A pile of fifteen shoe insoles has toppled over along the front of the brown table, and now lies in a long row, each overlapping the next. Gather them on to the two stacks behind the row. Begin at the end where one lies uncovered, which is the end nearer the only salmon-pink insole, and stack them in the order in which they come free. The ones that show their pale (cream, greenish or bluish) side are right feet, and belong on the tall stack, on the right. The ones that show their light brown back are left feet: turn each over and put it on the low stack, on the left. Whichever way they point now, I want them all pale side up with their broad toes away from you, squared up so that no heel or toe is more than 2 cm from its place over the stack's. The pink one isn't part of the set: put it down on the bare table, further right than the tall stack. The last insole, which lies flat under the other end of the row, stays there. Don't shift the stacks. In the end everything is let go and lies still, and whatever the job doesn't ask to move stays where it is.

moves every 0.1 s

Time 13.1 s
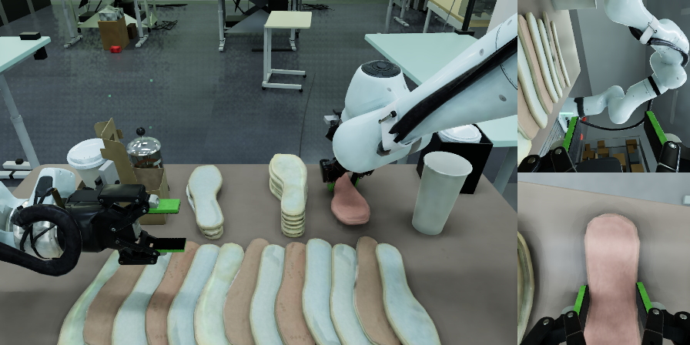C534 R552641441497595530598497521058e592526325 L474594354600501502501400496075e387507273

hold
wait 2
R500499500500500500520
R500500500500500500520
R500491497500500500520
R499482495500500500514
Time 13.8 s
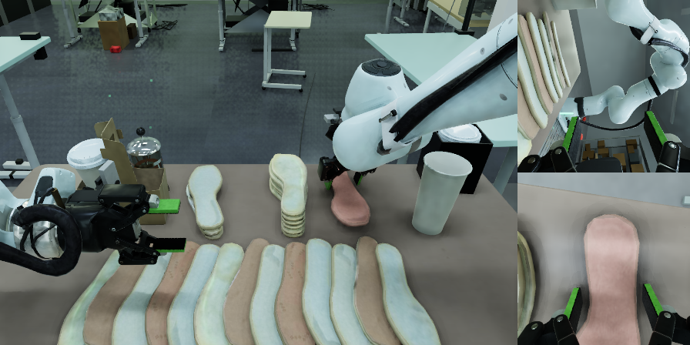C534 R552640441497595531598497521073e592526325 L474594354600501502501400496075e387507273

R497479479499501501505
R496484464
R498488447497503504500
R502487439496506507500
R509485435495508508500
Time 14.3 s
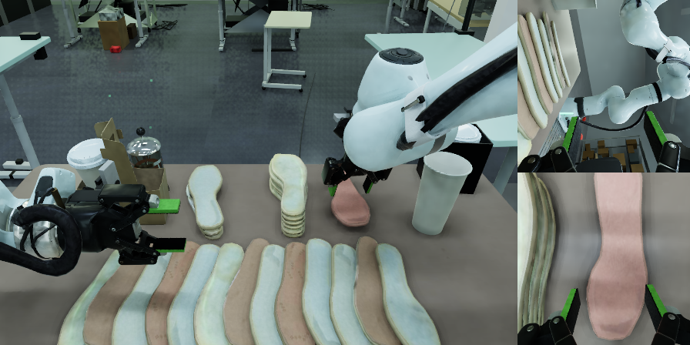C534 R552630418493596526599504513078e596514306 L474594354600501502501400496075e387507273

R512486436495508508500
R514487437495508508500
R515487437494508508500
R517486437494508507500
R518486438494508507500
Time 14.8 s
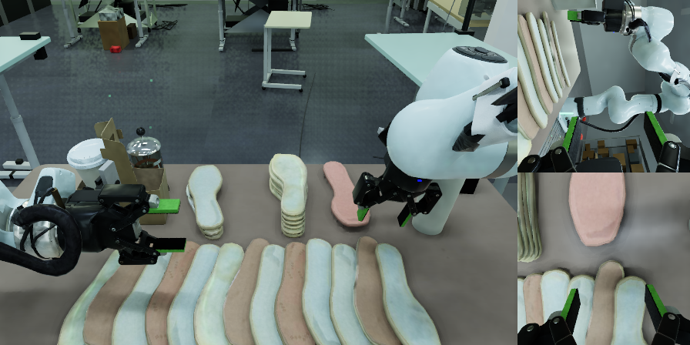C534 R560623386484597517598517496078e603506277 L474594354600501502501400496075e387507273

R519487443494507506500
R518489446494507506500
R513492463496505505500
R509495475498503503500
R503499490
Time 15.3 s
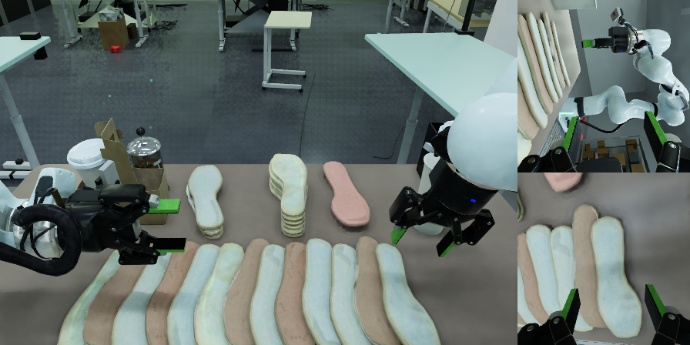C534 R567618367478597512596524485078e609508255 L474594354600501502501400496075e387507273

R500500497
hold
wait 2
R497508500500500501494
R496516499500500501494
R493532500501499501495
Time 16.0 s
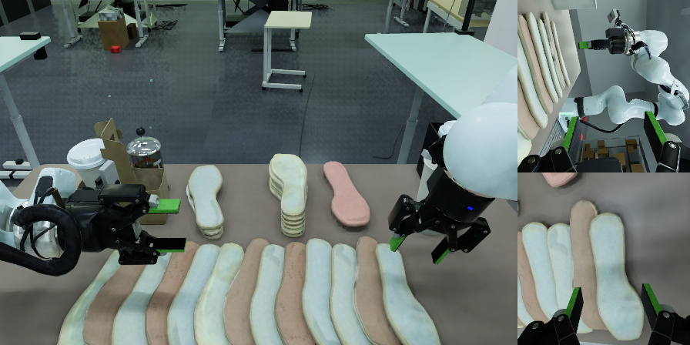C534 R566623365477597511596524485072e608507257 L474594354600501502501400496075e387507273

R490540502
R490538503501499501500
R492529504
R495516503
R497510502
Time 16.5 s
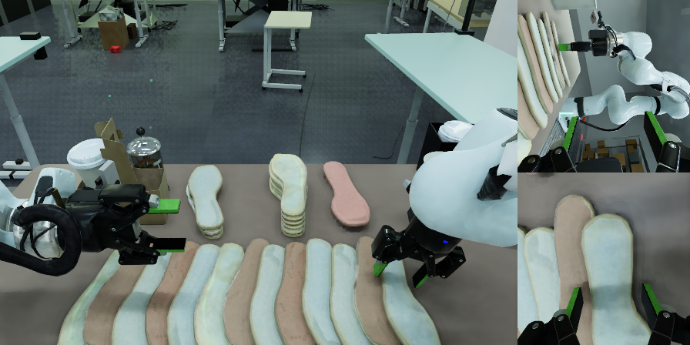C534 R562638366476597511596525486072e605506271 L474594354600501502501400496075e387507273

R499504502500500501460
R500502501500500501460
R500500500500500500460
R499500499500500500460
R500490503501499500460
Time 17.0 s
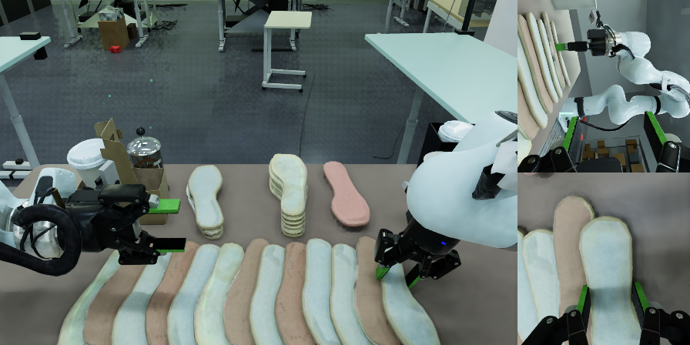C534 R562639367476596511596526486053e605506273 L474594354600501502501400496075e387507273

R500481506501499500460
R489472519502486497460
R478472530503474495490
R472478536504462493490
R476487532505453492490
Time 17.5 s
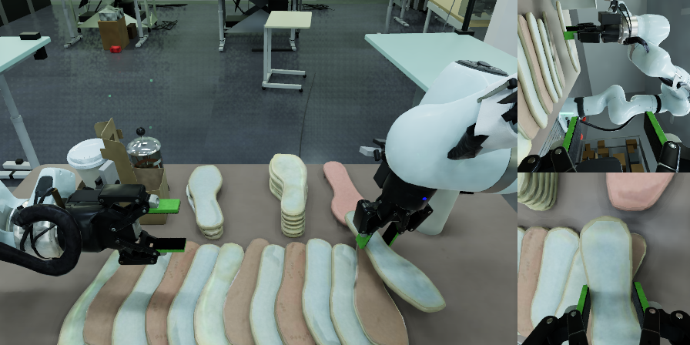C534 R553627378478597509595519525053e603506276 L474594354600501502501400496075e387507273

R479488528506451493490
R479486528505450494490
R480488528504450494490
R479490529503450494490
R477496529503451496490
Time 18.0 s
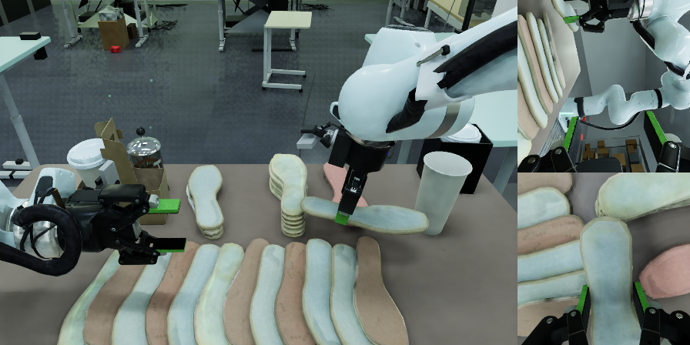C534 R540621393486599500525503597053e597509294 L474594354600501502501400496075e387507273

R478501528502452497490
R479503529501452497490
R479500529501451497490
R478495529500452499490
R479494528499452500490
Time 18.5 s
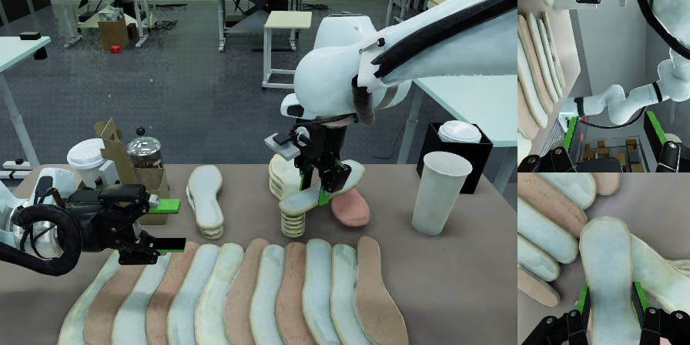C534 R528622408493599493436501577053e589518312 L474594354600501502501400496075e387507273

R479497528498452500490
R478501529498453500490
R484508522498462501490
R491511515498470501490
R498509505499480501490
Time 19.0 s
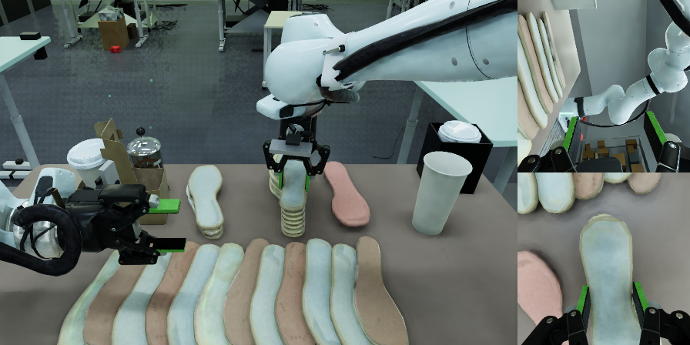C534 R519625418498599487401500515053e584531327 L474594354600501502501400496075e387507273

R499504501499489501490
R501501500500495500490
hold
hold
hold
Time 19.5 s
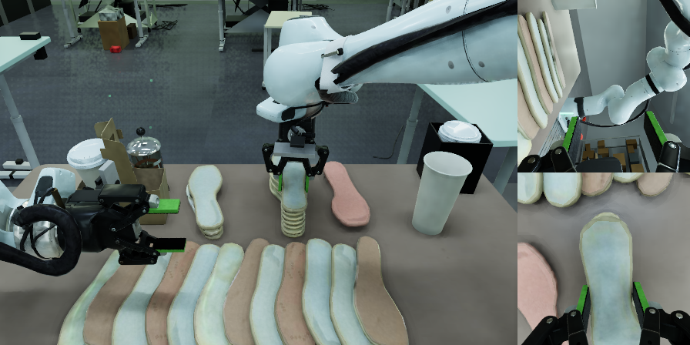C534 R519626418499599486400500508053e584532328 L474594354600501502501400496075e387507273

hold
R500499500500500500520
R500500500500500500520
R502492496500501500520
R505483493500501500514
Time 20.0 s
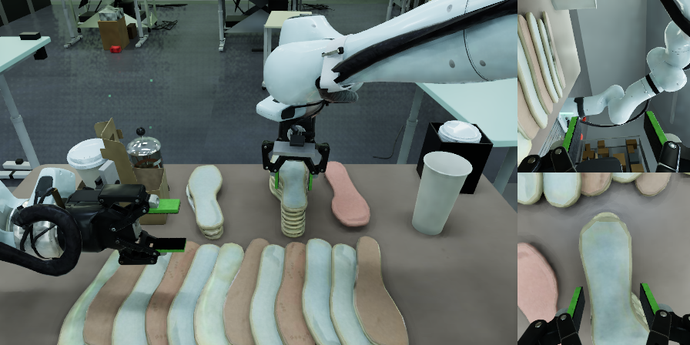C534 R520625418499599487400500509071e585530326 L474594354600501502501400496075e387507273

R514482477500500501505
R520488464500501502500
R527498454502503504500
R528499452504504505500
R531500447504504506500
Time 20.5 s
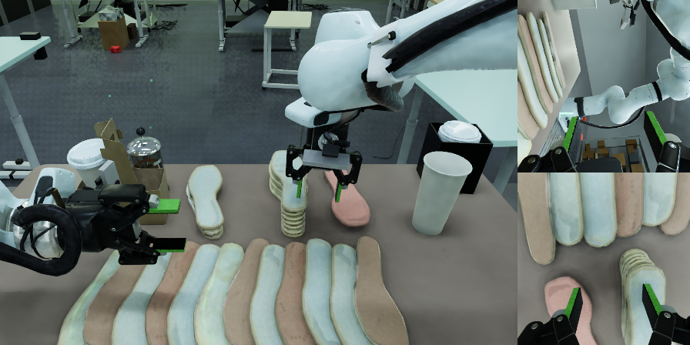C534 R532620399494599489401495514073e593515306 L474594354600501502501400496075e387507273

R531500445504504506500
R532501443504505507500
R532502443505505507500
R531504446505505507500
R530504449504505506500
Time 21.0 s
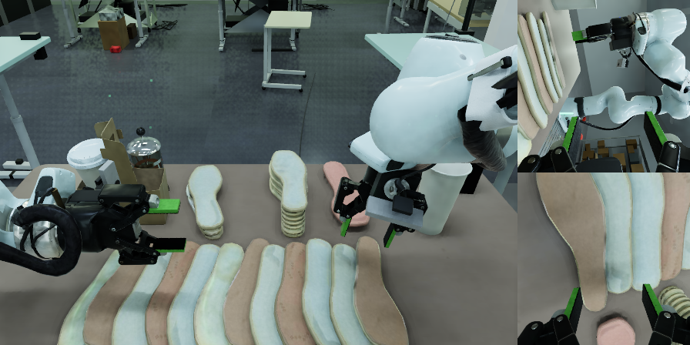C534 R547620373484599497403485521073e601506274 L474594354600501502501400496075e387507273

R521504463502503505500
R513502476502502504500
R504501491
R502501497e507500499
R499499500e506499503
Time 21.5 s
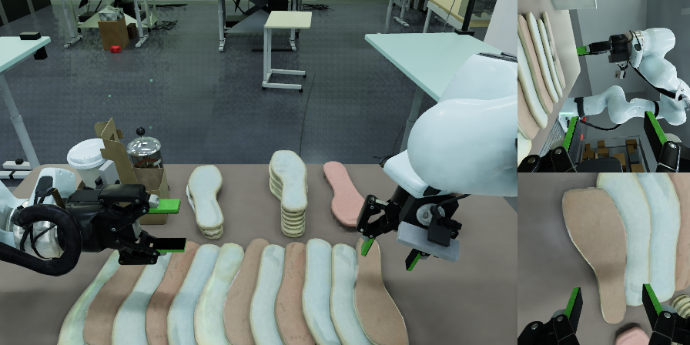C534 R554621362478598500405479524073e605506260 L474594354600501502501400496075e387507273

hold
hold
hold
R501506507 L511500500
R501511513 L521499499499500500500
R501524522 L528500500499500500495
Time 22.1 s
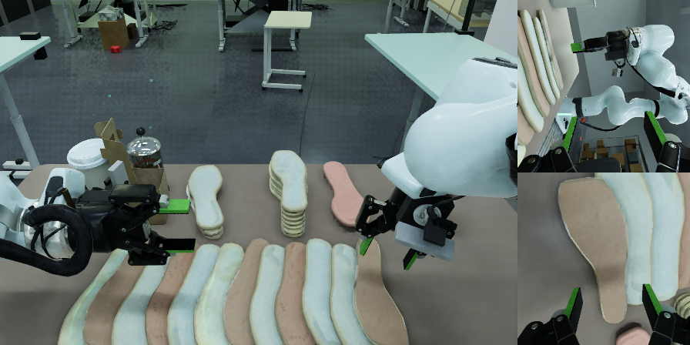C534 R554625366478598500405479524073e605506265 L480594353600500501500400496074e388507274

R500531526501499500500 L525500502499499500495
R498532520 L513500502
R496528511 L504501501
R496516503
R497510501
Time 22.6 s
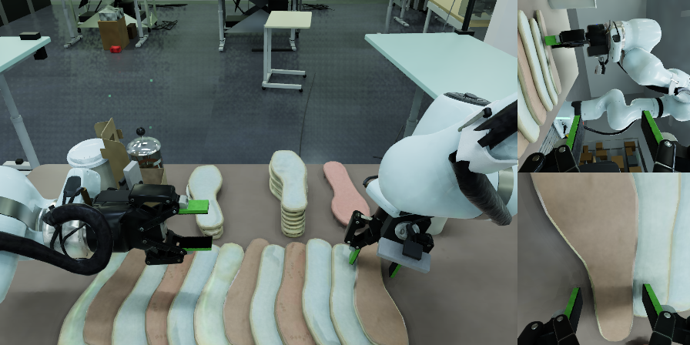C534 R553638373479598501405479523073e601506281 L484594354600500502500400497070e390507276

R498504500500500500460
R499502500500500500460 L501500499
R499500500500500500460
R500499500500500500460 L500499499
R499488500500500500460 L500499500
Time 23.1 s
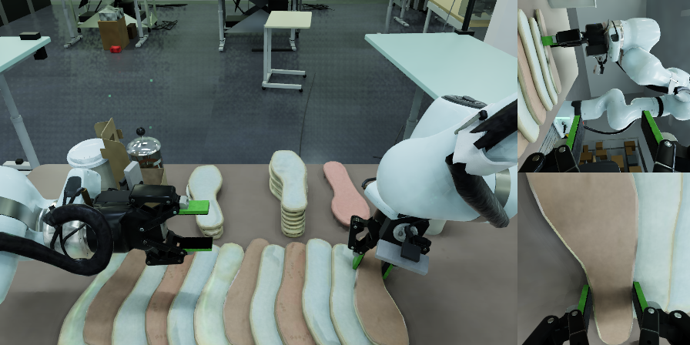C534 R552639373479598501405479523051e600506282 L484594354600500502500400497070e390507276

R499478499500500500460
R482463495496513507460e514497478
R467458492492526513490e514498477
R458464492487535519490
R463472494482541522490
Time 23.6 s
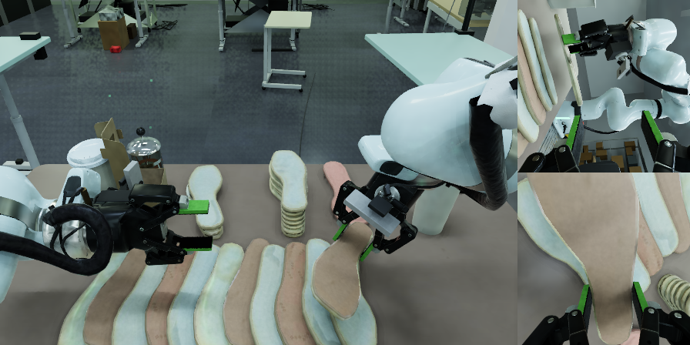C534 R540622371463593500424469558051e605506273 L484594354600500502500400497070e390507276

R465477495478541523490
R463476494475539523490
R461478493471537523490
R462482494469535524490
R461484495465531523490
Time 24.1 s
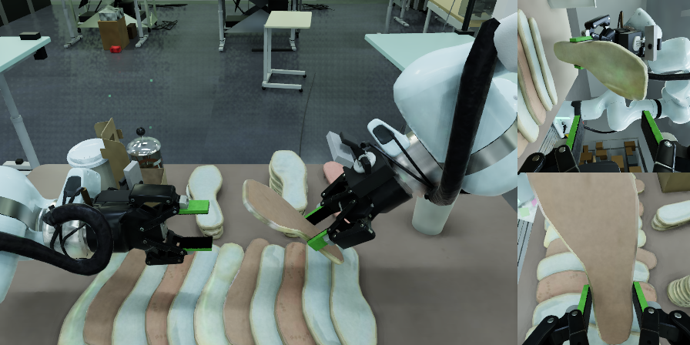C534 R519611367425566499503505600051e605506274 L484594354600500502500400497070e390507276

R460484496463528523490
R460482496460525523490
R461482496459523523490
R462481495457518523490
R462481496456514523490
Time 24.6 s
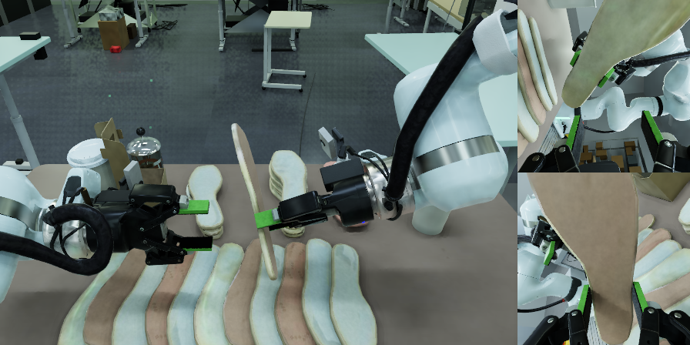C534 R499601364404528498523580555051e601506282 L484594354600500502500400497070e390507276

R464482497457509522490
R466483497458507520490
R476486498470503515490
R484490499482501510490
R494494501491500504490
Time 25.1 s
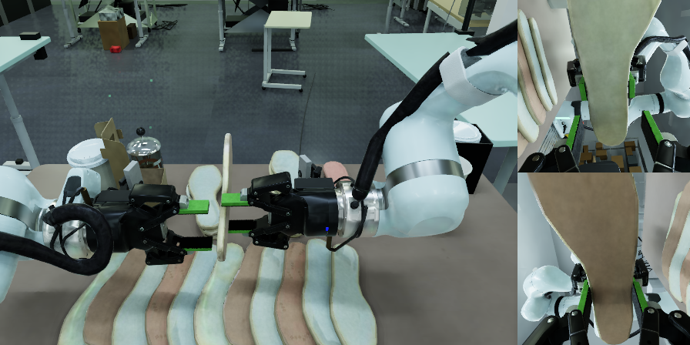C534 R486595362400501498501600500051e595509292 L484594354600500502500400497070e390507276

R498497501
hold
R500498499
hold
hold
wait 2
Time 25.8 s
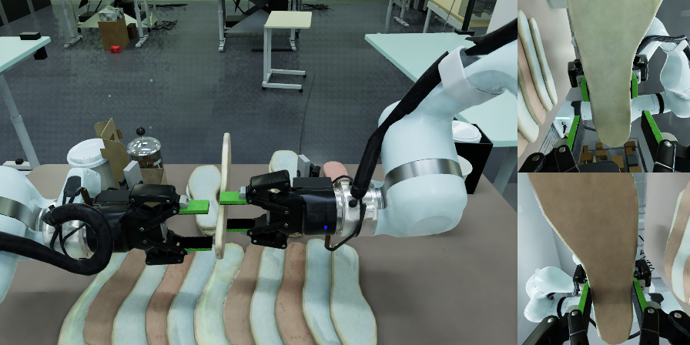C534 R485595362400501498501600499051e595509292 L484594354600500502500400497070e390507276

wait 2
L508501500
L516501500499499499500
L515502500499499500460
L507502501500500500460
L500500501500500500460
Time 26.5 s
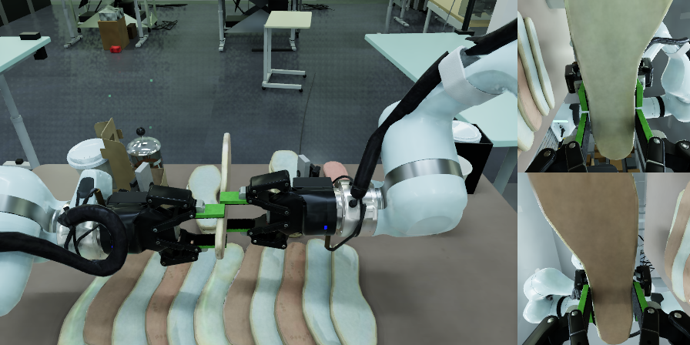C534 R485595362400501498501600499051e595509292 L489594354600500503500400498055e392507277

L500500500500500500460
R501500500501500500520 L500501500500500500460
R501500500501500500520 L500501500500500500460
R512501500501500500524 L495505505500500501460
R522502500501501500517 L489508511500500502490
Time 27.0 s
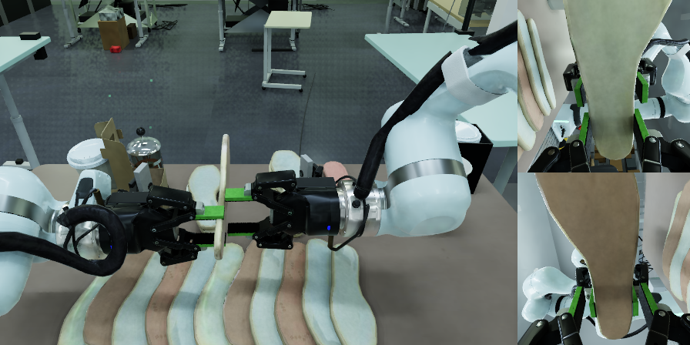C534 R487595362400501498501600500066e595509292 L489595354600500503500400498049e392507277

R535508498517499493508 L492516523502500514490
R540515495532497486500 L499520531504499525490
R535515496540494481500 L504518533504496534490
R529514495545491480500 L503517526503495536490
R525516496545487478500 L500517523500493535490
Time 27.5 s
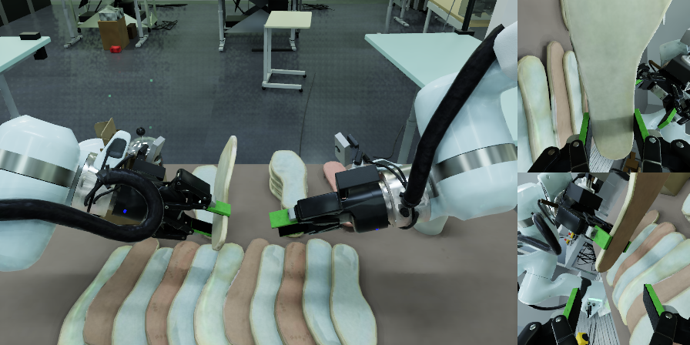C534 R506602361405531498522573565075e604506278 L486606370586550511551414496049e395506275

R526515496544484478500 L500516523498492533490
R527515496542479479500 L498517520497492529490
R527516496540476479500 L497514517496493524490
R527516497537472478500 L494511515494494521490
R527515497536470478500 L493510515494494521490
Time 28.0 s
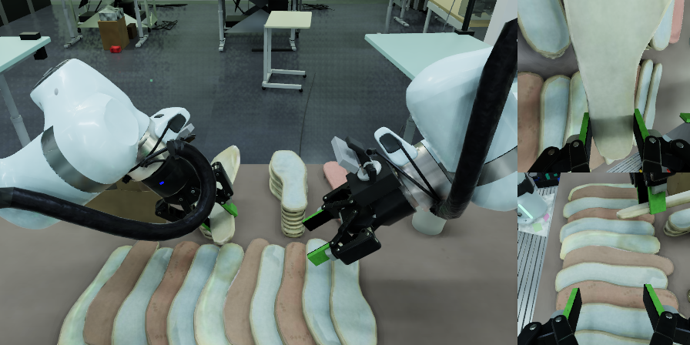C534 R519610360423563498501504600075e608506268 L485613378555582515582443509049e403506277

R527514497533467479500 L494510516493494523490
R529516497531465479500 L493511517492493525490
R529516497527462478500 L489512526490493530490
R528515497524460478500 L487512532488493532490
R527513497519460479500 L484517544492495522490
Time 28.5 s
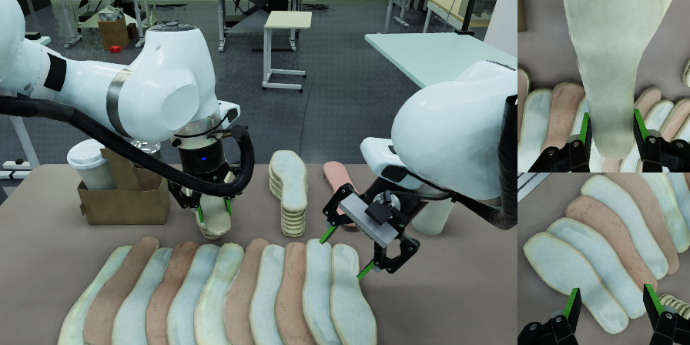C534 R533617358455589499431465563075e609506262 L480619388509600503596491526049e416510291

R526512498516462480500 L482521552497498511490
R519509498510472486500 L480526543
R512506499505482491500 L487525531
R506503499501491496500 L498518514
R502501501 L498514506
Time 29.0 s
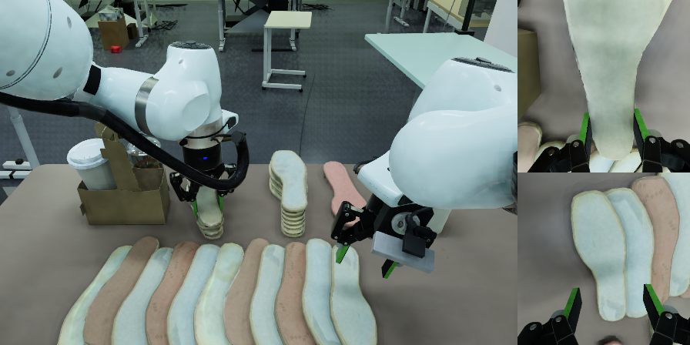C534 R542621358476597500405476519075e608506262 L473632407499600500596501528049e425519308

L499505501
Re504500504
Re504500503
hold
hold
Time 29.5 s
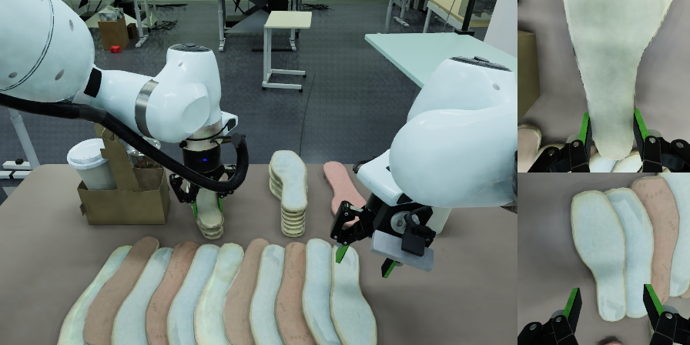C534 R542621358476597499405477519075e609506263 L473633407499600500596501528049e425519308

hold
hold
hold
R500506506 L500500500500500500520
R501511512 L500500500500500500520
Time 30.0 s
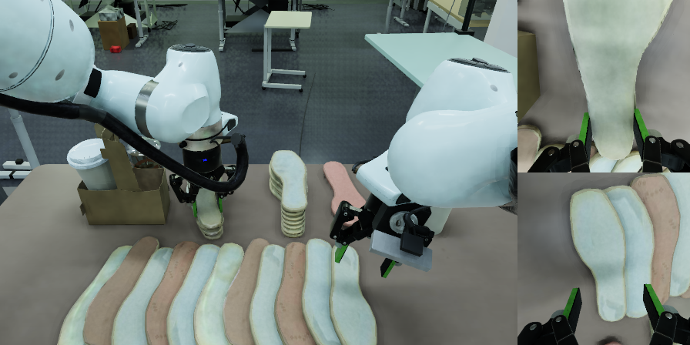C534 R542622359476597499405477519075e608506264 L472633407499600500596501528049e425519308

R500524522501500500500 L502489498500500500524
R498531527 L503478496500500500516
R496533520 L513463480503503494506
R495528512 L520458467507506489500
R496516503 L520467461512512481500
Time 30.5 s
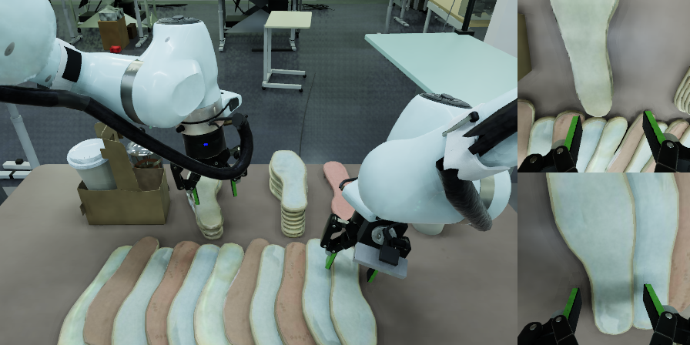C534 R541637368476597500405477519075e600506281 L479619401508600505597491523073e420513299

R497510500 L513477466516516475500
R498504500501500500460 L505488474514515475500
R499502500501500500460 L504490475510513479500
R500500499500500500460 L506489477507513481500
R500500499500500500460 L502490477506513481500
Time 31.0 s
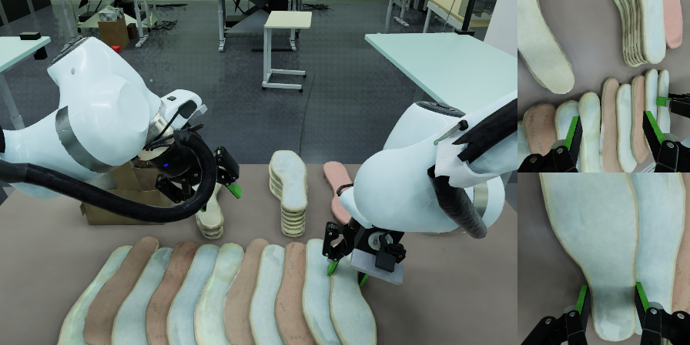C534 R540639369476597501405476519055e599507283 L484610386552583518585449489073e406507279

R501489502500501500460 L496490471504513479500
R502478505500501500460 L498486467503514475500
R498470516496512499460 L493481460497513467500
R493472525493524498490 L488479453492512461500
R489480529492531496490 L481476454487506458500
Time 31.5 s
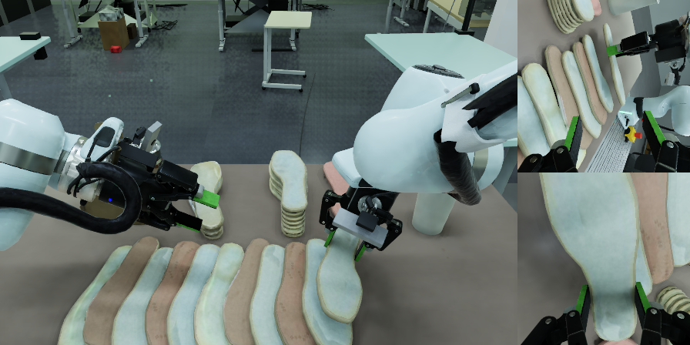C534 R539629375476597501410478538055e601506282 L482602368588547502546414477073e394506272

R489487525492535496490 L479478457483500459500
R492488521492537496490 L486485468487497470500
R492487521492537496490 L490491480491496480500
R492488521493537496490 L498494492496498492500
R491488522493538496490 L499498496
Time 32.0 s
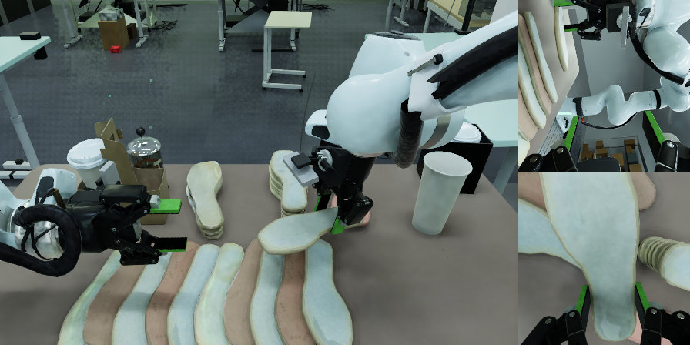C534 R533622387483598501457492590055e597508291 L475594354600500502500400496073e391507274

R491490522494539496490
R491489523494539496490 L501499498
R490495524495539496490 L501500498
R491499525495539496490 L501500498
R491500527495540496490
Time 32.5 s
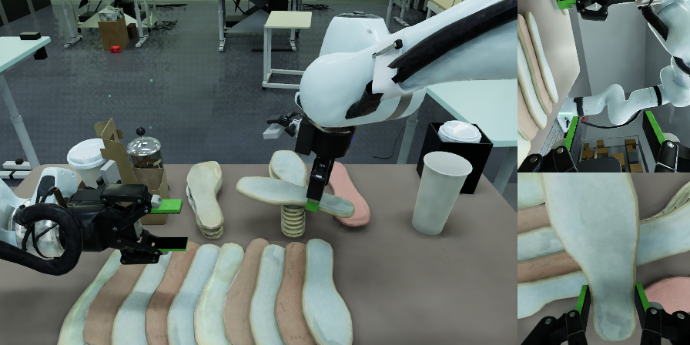C534 R528619400489599500538504592055e591513303 L475594354600501501501400496073e391507274

R490498527496541496490
R490495527497542495490
R489495526497542495490
R490498526497542496490
R490501527498543496490e476521520
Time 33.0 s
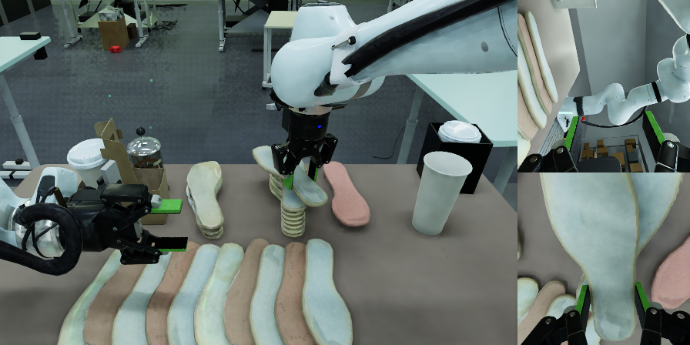C534 R522619414496600500594504535055e583521314 L475594354600501501501400496073e391507274

R493508520499537496490e479518515
R493512512499530497490
R500510505499519498490
R502505503500510499490
R500500499500505499490
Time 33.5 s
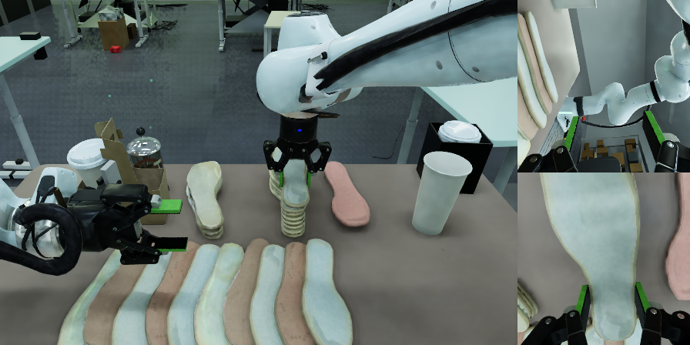C534 R520623419500600500600500495055e577527318 L475594354600501501501400496073e391507274

hold
hold
hold
hold
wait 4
R500500500500500500520
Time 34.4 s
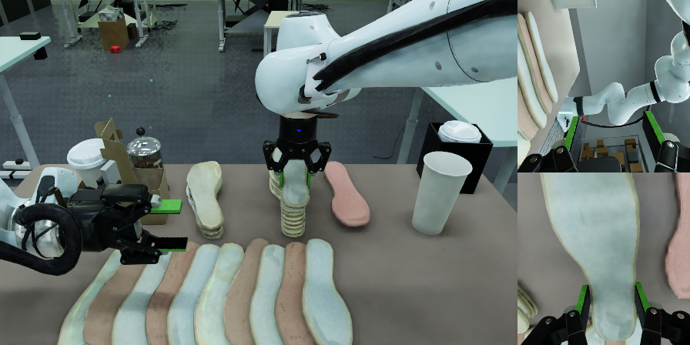C534 R520623419501600500600499495055e577527318 L475594354600501501501400496073e391507274

R500500500500500500520
R500492497500500500521
R501484494500500500514
R506484479500501502505
R510492466500501503500
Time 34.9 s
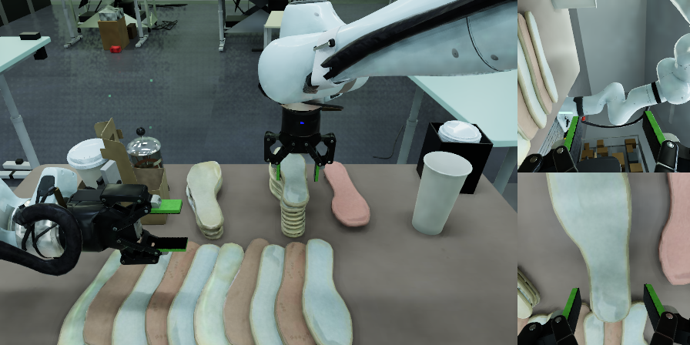C534 R521618413500600499600500494076e580522313 L475594354600501501501400496073e391507274

R514501452500502506500
R513502446500503509500
R516502442500504510500
R516502441501504510500
R514502445500504510500
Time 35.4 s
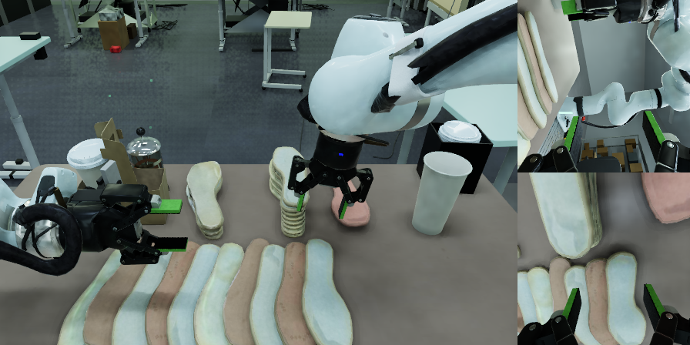C534 R530618385485599499598515487076e595509292 L475594354600501501501400496073e391507274

R513502449500503509500
R510502465500502506500
R505501477500501504500
R500501492
hold
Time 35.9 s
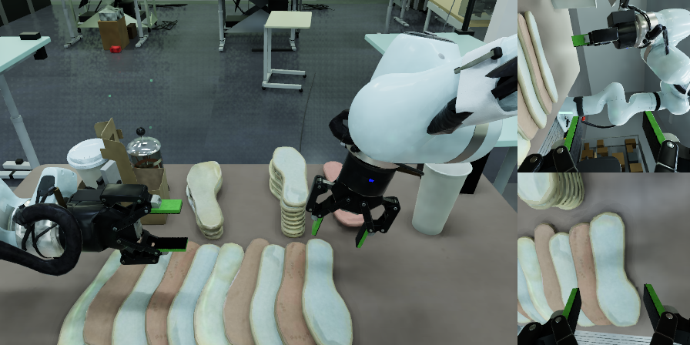C534 R534618371477597499596522484076e604506279 L475594354600501501501400496073e391507274

hold
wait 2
R497514499
R493526497
R488543497501501501500
R486548498
